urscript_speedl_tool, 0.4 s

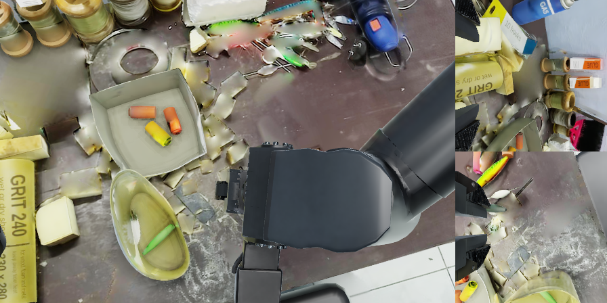R 30 666 148, -6 97 21, -99 -8 7, 23. L -376 623 112, 0 57 82, 100 0 0, 82. Camera 767, 0 95 31, 100 0 0

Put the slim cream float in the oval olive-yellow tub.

speedl(in_tool([-0.026, -0.079, 0.031, 0.04, -0.23, -0.29]), a=5) # right
rq_move(178) # right
speedl(in_tool([0.000, 0.000, 0.000, 0.00, 0.00, 0.00]), a=5) # left
rq_move(0) # left
